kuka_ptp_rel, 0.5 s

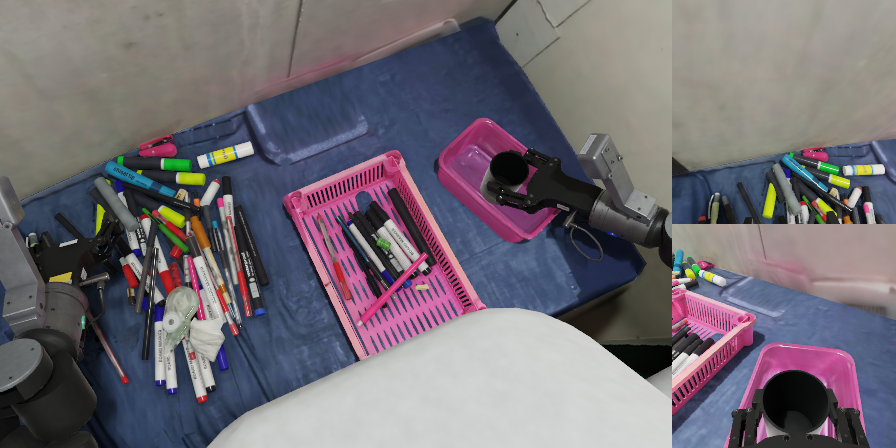R joints -43 57 -1 -84 47 -28 25, 333 -375 76, 81 44 -38, 47 -88 -1, 57. L joints 8 17 3 -125 -25 61 7, 460 205 213, 78 -15 -61, -16 -99 3, 70. Camera 102 29 906, 31 -15 -94, -44 -90 0

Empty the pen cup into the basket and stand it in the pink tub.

R: PTP_REL {A1 1.26, A2 -0.73, A3 -0.93, A4 1.34, A5 -0.45, A6 -0.33, A7 0.37}
R: GRIP(15.5)
